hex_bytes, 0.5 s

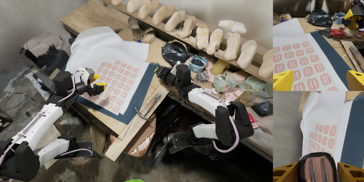R 122 697 508, -60 39 70, 53 85 -2, 46. L -198 635 417, 75 30 58, 64 -12 -76, 65. Camera 864, -1 87 49, 100 1 0

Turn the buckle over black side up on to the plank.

5616438DEA5270799E8E77A78E7A495CA97393A514
